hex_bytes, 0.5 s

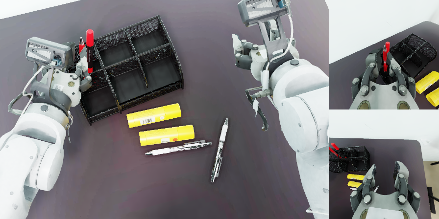R 152 701 353, -27 56 79, 95 0 32, 51. L -168 779 355, 23 28 93, 97 4 -25, 10. Camera 914, 0 96 29, 100 0 0

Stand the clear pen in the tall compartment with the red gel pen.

80080080080080080094E7FD80580181080A7EFC65
